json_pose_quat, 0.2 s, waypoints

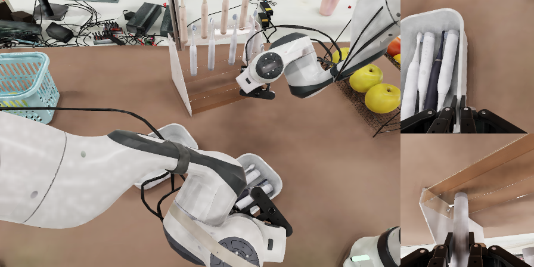R 682 -313 94, 73 -14 -67, 20 98 1, 24. L 114 -194 62, 45 -22 -87, -78 -56 -26, 8. Camera -111 -69 769, 59 -1 -80, -2 -100 0
{"right": {"position": [0.682, -0.313, 0.094], "rotation": [0.403, 0.093, 0.910, -0.034], "gripper": 0.024}, "left": {"position": [0.114, -0.194, 0.062], "rotation": [0.014, -0.846, 0.467, -0.257], "gripper": 0.008}}

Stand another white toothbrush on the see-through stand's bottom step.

{"right": {"gripper": 0.054}, "left": {"rotation": [0.015, -0.846, 0.467, -0.257], "gripper": 0.000}}
